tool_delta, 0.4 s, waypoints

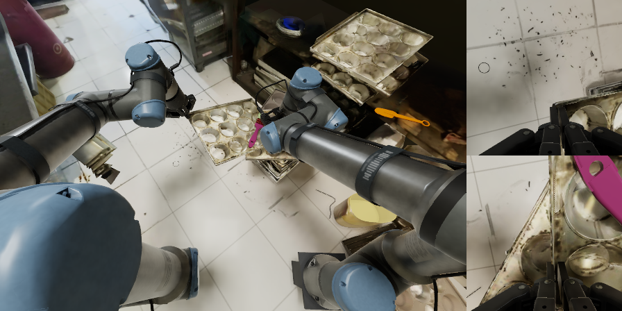R 165 672 409, -10 99 -3, -48 -2 88, 6. L -192 600 483, 11 97 21, 86 -20 47, 3. Camera 1005, -1 89 45, 100 1 0

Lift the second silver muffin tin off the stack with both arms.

R587645536506503446494 L498335484509512448497
